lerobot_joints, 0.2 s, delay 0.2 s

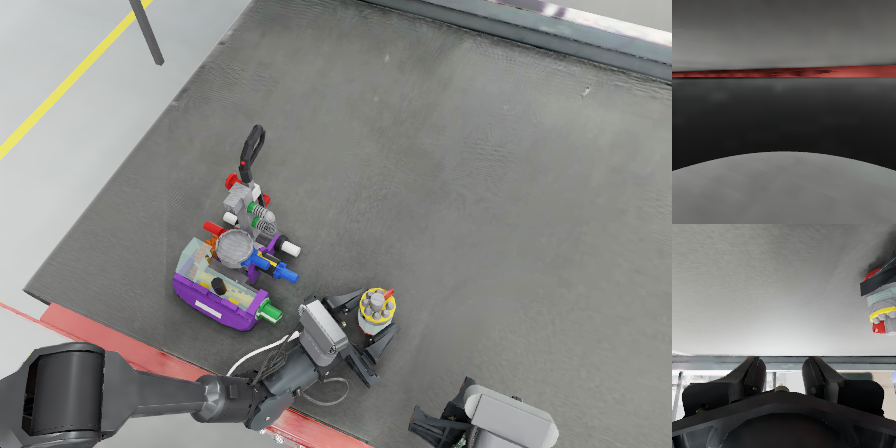R joints -20 53 -36 34 29 -42, 282 -330 179, 82 -3 -57, 3 100 0, 32. L joints -54 136 -75 -33 -55 18, 385 -168 42, 84 -53 -9, 54 84 0, 52. Camera 131 -195 760, 46 17 -87, 35 -94 0
{"right_j1.pos": -19.9, "right_j2.pos": 52.7, "right_j3.pos": -35.9, "right_j4.pos": 34.1, "right_j5.pos": 29.1, "right_j6.pos": -42.4, "right_grip.pos": 37, "left_j1.pos": -54.4, "left_j2.pos": 135.6, "left_j3.pos": -74.8, "left_j4.pos": -32.7, "left_j5.pos": -55.4, "left_j6.pos": 17.7, "left_grip.pos": 60}

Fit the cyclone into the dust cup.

{"right_j1.pos": -19.9, "right_j2.pos": 52.7, "right_j3.pos": -35.9, "right_j4.pos": 34.1, "right_j5.pos": 29.1, "right_j6.pos": -42.4, "right_grip.pos": 39, "left_j1.pos": -54.4, "left_j2.pos": 136.4, "left_j3.pos": -74.8, "left_j4.pos": -32.6, "left_j5.pos": -55.6, "left_j6.pos": 17.0, "left_grip.pos": 13}
